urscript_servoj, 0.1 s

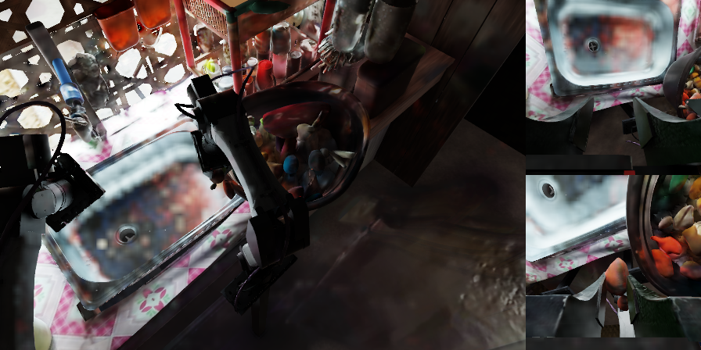R joints -18 72 81 -82 -4 7, 204 -258 238, 30 -2 -95, -39 -92 -10, 27. L joints -35 88 106 -70 -6 -33, 288 5 316, 57 -27 -78, -9 -96 27, 59. Camera -199 -4 941, 38 -39 -84, -70 -71 2
servoj([-0.3130, 1.2612, 1.4216, -1.4367, -0.0729, 0.1158]) # right
rq_move(176) # right
servoj([-0.6156, 1.5279, 1.8442, -1.2134, -0.1087, -0.5745]) # left
rq_move(82) # left

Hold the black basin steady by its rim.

servoj([-0.0833, 1.3454, 1.3702, -1.1203, 0.0498, 0.5301]) # right
rq_move(196) # right
servoj([-0.3716, 1.5183, 1.8713, -1.4622, -0.1139, -0.3241]) # left
rq_move(85) # left
